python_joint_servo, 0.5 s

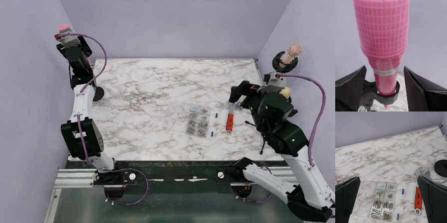R joints 33 46 72 -38 35 18, 243 -247 387, 99 -4 -15, -7 -98 -19, 87. L joints 12 95 82 20 -15 -4, 510 461 374, 88 46 14, 45 -89 10, 57. Camera -167 61 948, 49 -2 -87, -2 -100 1
right.servo_j([0.577, 0.802, 1.260, -0.660, 0.602, 0.321])
right.gripper.move(0.087)
left.servo_j([0.208, 1.651, 1.438, 0.342, -0.258, -0.070])
left.gripper.move(0.057)

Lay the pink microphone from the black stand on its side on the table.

left.servo_j([0.208, 1.651, 1.433, 0.342, -0.251, -0.071])
left.gripper.move(0.000)
